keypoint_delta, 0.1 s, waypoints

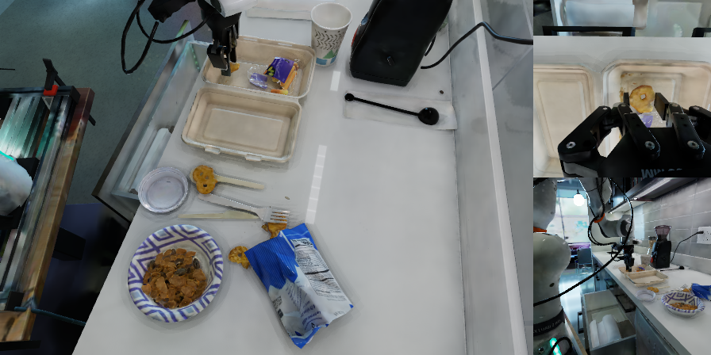R -87 485 529, 0 100 -1, 23 1 97, 37. Camera 539, -1 89 45, 100 1 0

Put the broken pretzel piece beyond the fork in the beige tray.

R505525503500500504498499496
